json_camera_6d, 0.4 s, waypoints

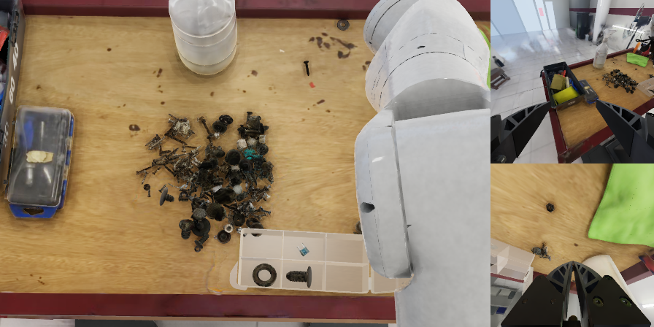R 235 23 876, 20 58 79, 87 -48 13, 2. L -436 80 688, 32 -56 76, 91 40 -8, 90. Camera 918, 0 -26 -96
{"right": {"position": [0.235, 0.023, 0.876], "rotation": [-0.455, -0.656, 0.602, 0.867, -0.479, 0.133], "gripper": 0.002}, "left": {"position": [-0.436, 0.080, 0.688], "rotation": [0.257, -0.723, -0.641, 0.913, 0.399, -0.084], "gripper": 0.090}}

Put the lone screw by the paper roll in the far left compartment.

{"right": {"position": [0.094, 0.059, 0.880], "rotation": [-0.579, -0.718, 0.386, 0.812, -0.548, 0.200], "gripper": 0.000}, "left": {"position": [-0.436, 0.080, 0.688], "rotation": [0.257, -0.723, -0.641, 0.913, 0.399, -0.084], "gripper": 0.090}}
